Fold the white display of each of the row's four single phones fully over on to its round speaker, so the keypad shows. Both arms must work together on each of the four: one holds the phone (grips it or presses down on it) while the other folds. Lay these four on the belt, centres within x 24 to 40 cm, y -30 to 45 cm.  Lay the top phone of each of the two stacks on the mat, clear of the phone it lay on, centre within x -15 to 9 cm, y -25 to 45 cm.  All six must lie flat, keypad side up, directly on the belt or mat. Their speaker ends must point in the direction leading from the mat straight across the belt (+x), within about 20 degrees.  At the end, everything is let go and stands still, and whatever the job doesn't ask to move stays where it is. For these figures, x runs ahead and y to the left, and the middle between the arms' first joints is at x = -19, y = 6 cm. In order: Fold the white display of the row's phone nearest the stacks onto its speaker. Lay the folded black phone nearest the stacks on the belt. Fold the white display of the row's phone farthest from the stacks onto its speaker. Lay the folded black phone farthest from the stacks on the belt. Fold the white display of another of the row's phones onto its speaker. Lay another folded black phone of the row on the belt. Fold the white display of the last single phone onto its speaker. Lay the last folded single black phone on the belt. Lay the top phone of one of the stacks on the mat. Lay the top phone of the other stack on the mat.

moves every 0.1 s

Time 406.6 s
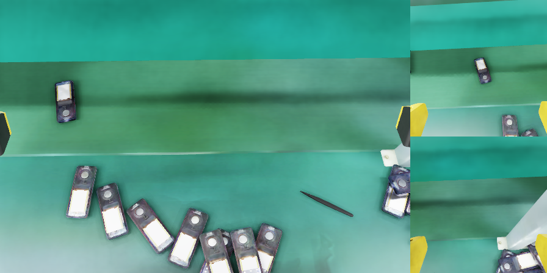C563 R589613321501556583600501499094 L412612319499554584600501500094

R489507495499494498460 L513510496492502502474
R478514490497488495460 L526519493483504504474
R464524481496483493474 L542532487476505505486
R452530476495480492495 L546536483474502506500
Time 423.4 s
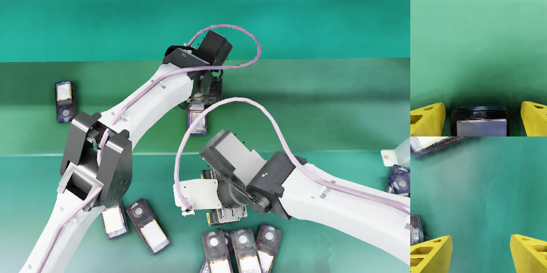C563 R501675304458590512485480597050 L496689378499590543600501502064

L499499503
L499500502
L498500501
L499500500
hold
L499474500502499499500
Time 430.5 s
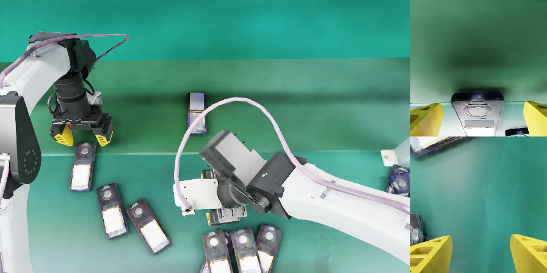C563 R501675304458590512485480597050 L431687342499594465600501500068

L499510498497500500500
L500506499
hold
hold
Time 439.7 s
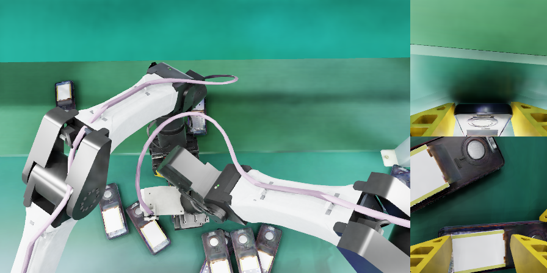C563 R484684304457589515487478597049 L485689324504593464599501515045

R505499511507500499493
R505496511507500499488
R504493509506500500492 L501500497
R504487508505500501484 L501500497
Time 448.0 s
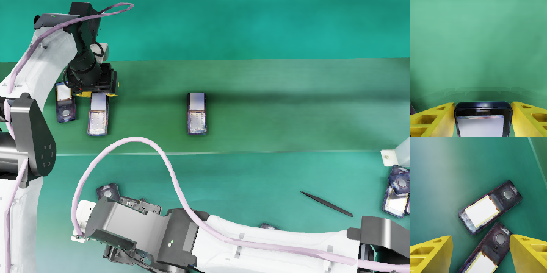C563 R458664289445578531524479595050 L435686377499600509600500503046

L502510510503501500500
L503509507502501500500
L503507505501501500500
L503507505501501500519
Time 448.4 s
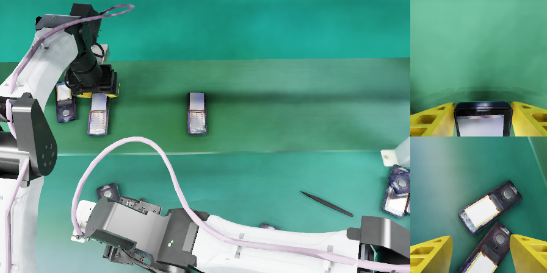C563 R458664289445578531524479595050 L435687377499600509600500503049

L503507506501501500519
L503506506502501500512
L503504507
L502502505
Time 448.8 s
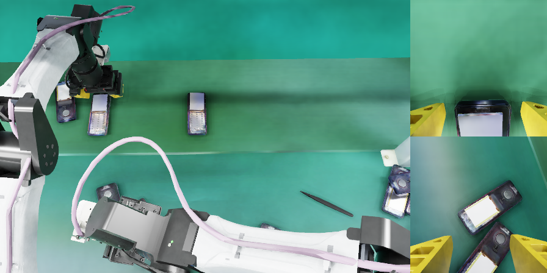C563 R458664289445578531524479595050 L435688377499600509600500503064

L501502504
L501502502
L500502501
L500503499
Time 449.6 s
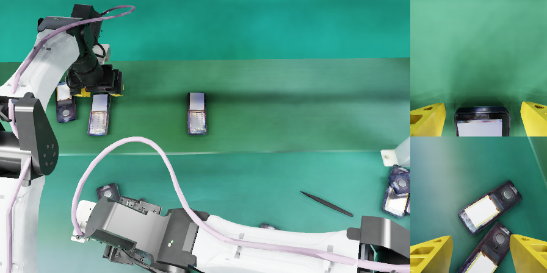C563 R458664289445578531524479595050 L435689378499599511600500503064

hold
L500478499501500500500
L500456499503500500500
L501445491502498499505
L501441483500497499505
L503450460495494499500
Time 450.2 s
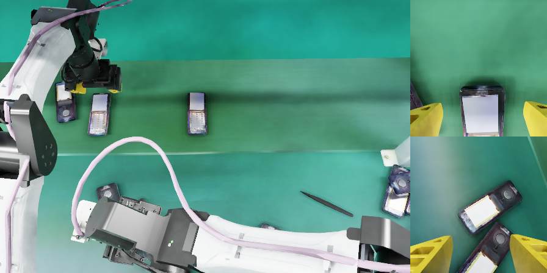C563 R458664289445578531524479595050 L435682376499600508600501503068

L506456444493491498500
L510465431491489498500
L514473430492488498500
L515481433493488497500
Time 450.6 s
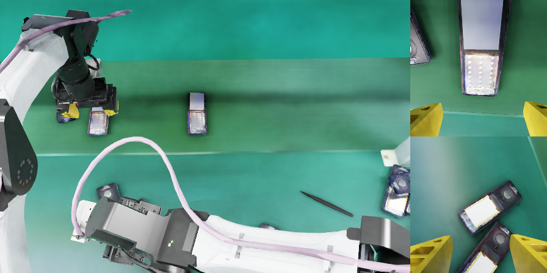C563 R458664289445578531524479595050 L437676353498600493599503510068

L515487434493487497500
L514488436493486496500
L515487437493486496500
L515489438493486496500
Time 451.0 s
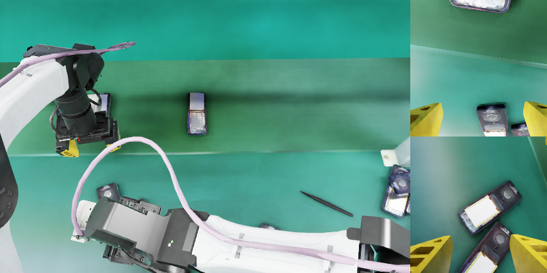C563 R458664289445578531524479595050 L440677330500598480598504519068

L515491438492486497500
L514494446491486497500
L512495454491485497500
L511498478495488496500
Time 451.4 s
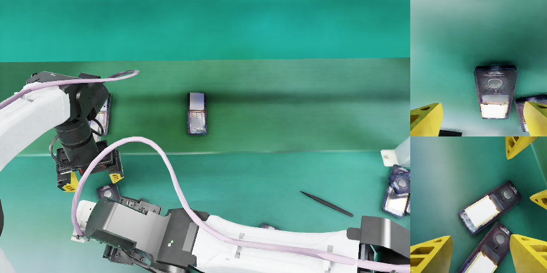C563 R458664289445578531524479595050 L443679312503595468596506529068

L510501497498492495500
L510501510501495495500
L509503513501496495500
L507500510500497496500
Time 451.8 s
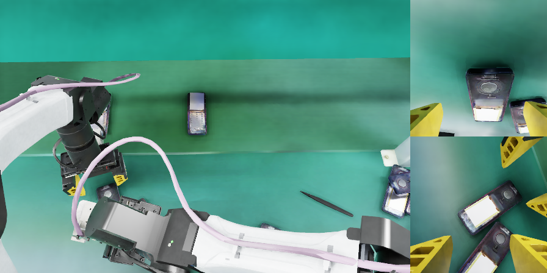C563 R458664289445578531524479595050 L445681313507594467595504532068

L506496507501497497500
L504493504501497498500
L503492503501497498500
L503492502500497498500
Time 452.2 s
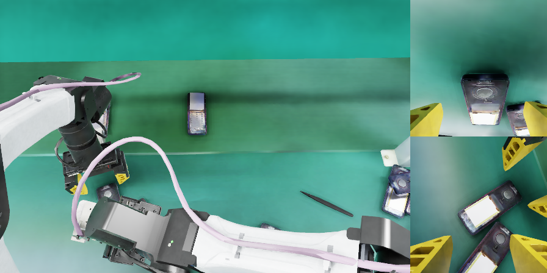C563 R458664289445578531524479595050 L445682314508594468595503532068

L503492502500498498500
L502492501
L501494499
L499496497
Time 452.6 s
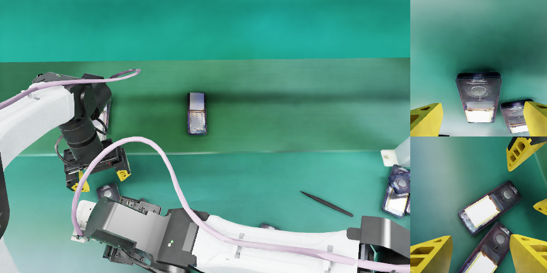C563 R458664289445578531524479595050 L446681315510594468594501533068

L499497497
L499497499
L499498500
L500498501
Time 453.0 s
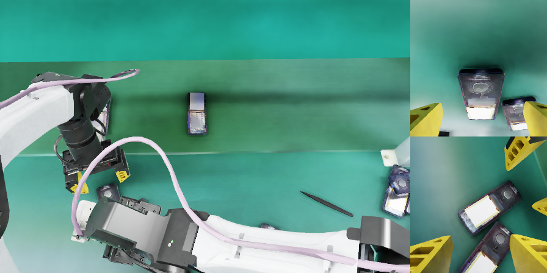C563 R458664289445578531524479595050 L446680314510594467594502533068

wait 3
L500506504499500499500
L500514506497500498500
L500520506495500497500
L500526502492501497500
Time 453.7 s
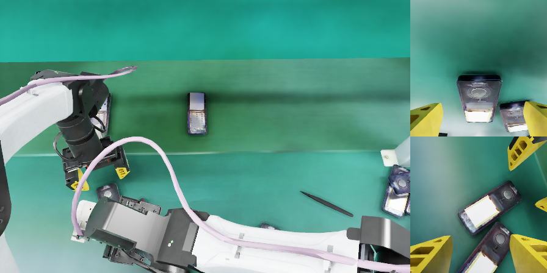C563 R458664289445578531524479595050 L446682316512593466594501535068

L501526499492502497500
L502523500494503497500
L501517499497503498500
L500513498498503499500
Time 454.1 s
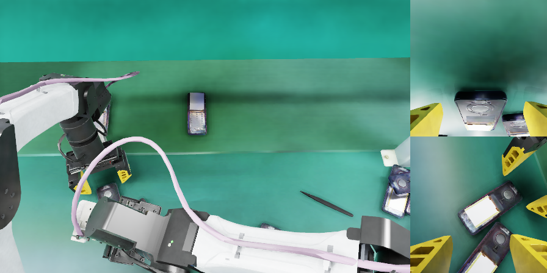C563 R458664289445578531524479595050 L446686315513591461594502535068

L500511497498503499500
L499511497498503500500
L499510497498502500500
L499510497498502500500
L499510497498502500500
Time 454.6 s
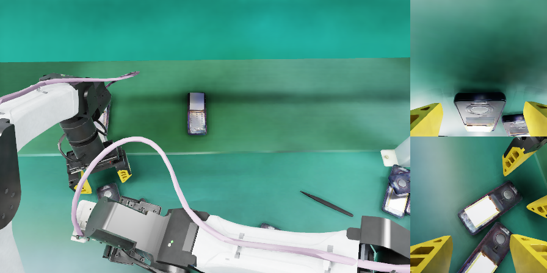C563 R458664289445578531524479595050 L446686316513591461594501534068

L499510496497502500500
L499508496
L499505496
L500501498
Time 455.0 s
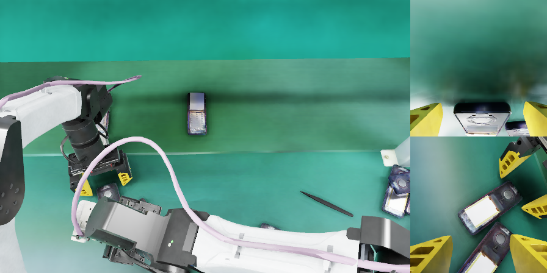C563 R458664289445578531524479595050 L446689315513590459594502533068

hold
hold
hold
L500499500500500500462
L500499500500500500462
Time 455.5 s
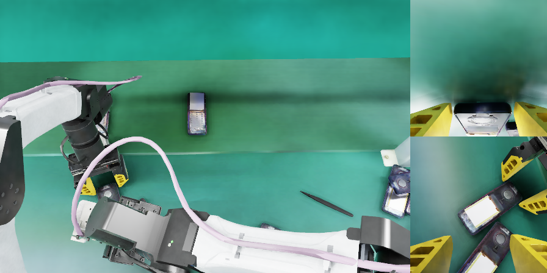C563 R458664289445578531524479595050 L446689315513590459594502533048

L500499500500500500479
L500499500500500500486
L500499500500500500486
L500500500500500500486
L498493496499506502490
L495486492498512504490
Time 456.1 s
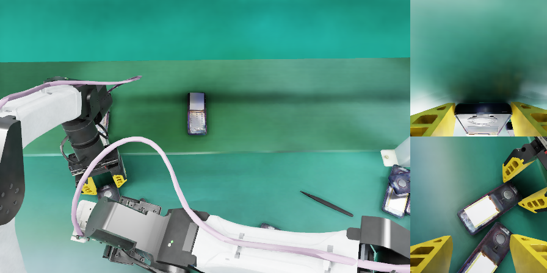C563 R458664289445578531524479595050 L445689314512590458595502531045

L497481493497519504490
L500476496498523503490
L508479500498526501490
L512484501498527501490
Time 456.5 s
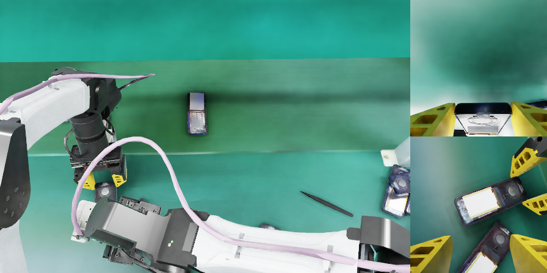C563 R458664289445578531524479595050 L447683315502590457599504511045

L512496501497527501490
L509505501498527501490
L504511501498526501490
L500512503500524501490
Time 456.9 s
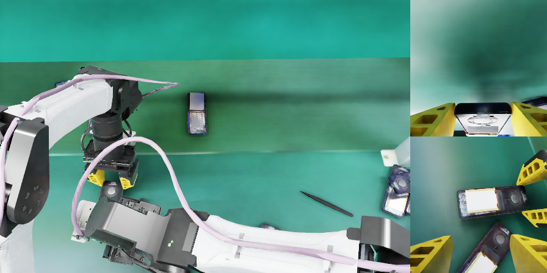C563 R458664289445578531524479595050 L450685316491589456599503486045

L498511502500517501490
L497510500500511501490
L497510497499506501490
L497509495498504502490
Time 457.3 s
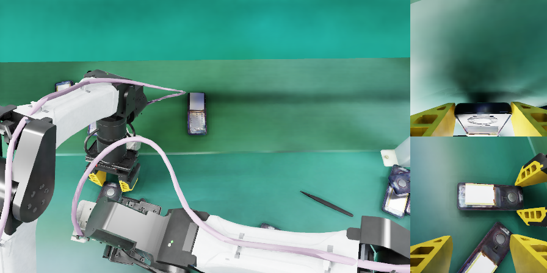C563 R458664289445578531524479595050 L449688316486589457597503476045

L500507498499502500490
L503504503501500499490
L505502505502499497490
L505501506502498497490
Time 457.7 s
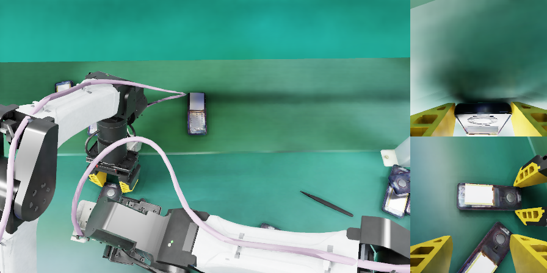C563 R458664289445578531524479595050 L450689316486590458597503475045

L505501505501499497490
L505501504
L504500504
L504500504
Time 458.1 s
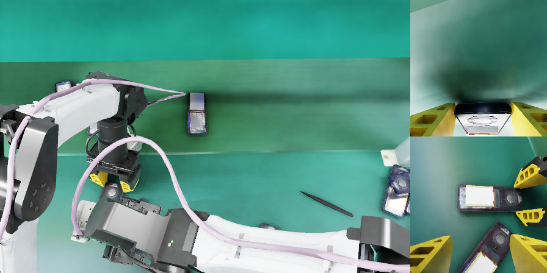C563 R458664289445578531524479595050 L450689316487590458597502475045

L503500504
L503500504
L502500503
L502500501
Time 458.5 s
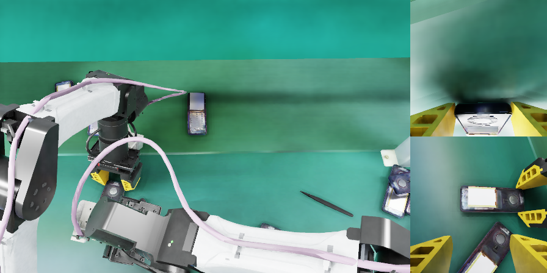C563 R458664289445578531524479595050 L451689317488590458597501475045

L501500500
L500500500
hold
R493508504
R486517507
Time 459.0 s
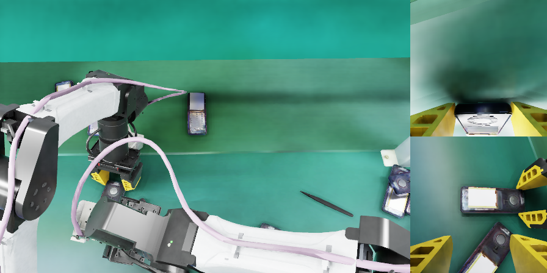C563 R458665290446578531524479595050 L451689317489590458597501476045

R477526511
R472528513
R471523514
R472517514501500503500
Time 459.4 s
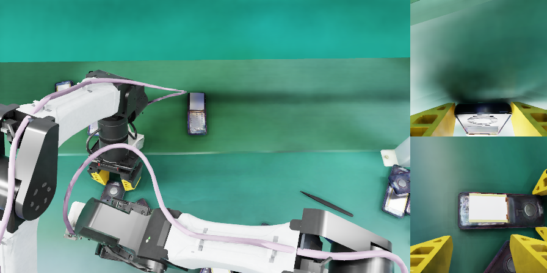C563 R451677293448580531524479595050 L451689317489590458597501476045

R475511512501499503500
R478509509501499503500
R483507507
R487506505
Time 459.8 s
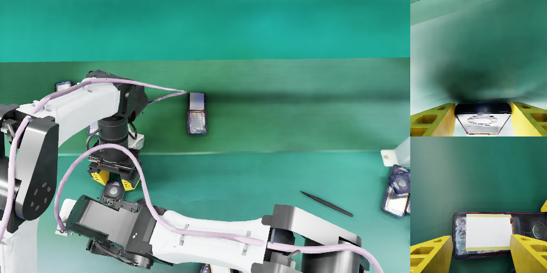C563 R445682295447579531524479595050 L451689317489590458597501476045

R491502503
R493499502
R495497502
R495496502
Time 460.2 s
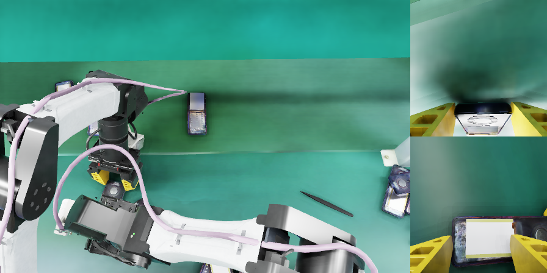C563 R445682296447579532524479595050 L451689317489590458597501476045

R496497502
R496498501
R497498500
hold
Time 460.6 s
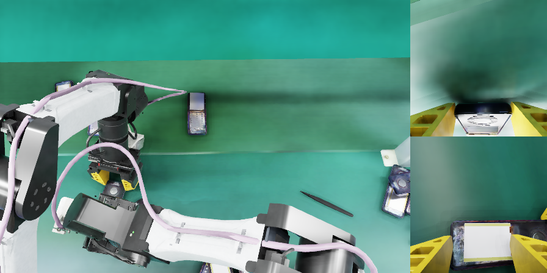C563 R444681296446578532524479595050 L451689317489590458597501476045

hold
hold
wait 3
R502509502499500498500
R504517503499500497500
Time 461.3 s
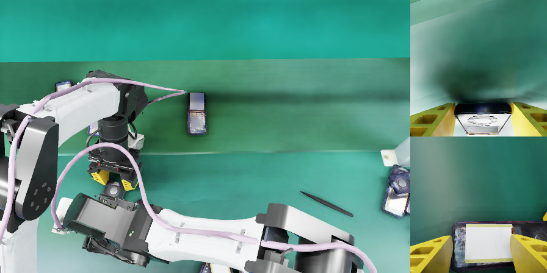C563 R443682296446578531524479595050 L451689317489590458597501476045

R505520502499500496500
R505518501499500496500
R506515506502500498500
R506513511504500499500
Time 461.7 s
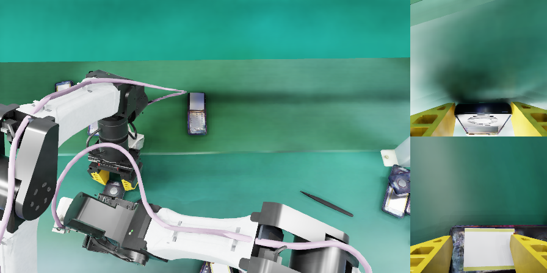C563 R442684297445577531523479595050 L451689317489590458597501475045

R509510513506501498500
R512508514507501496500
R513505511506501495494
R513503509505501495494
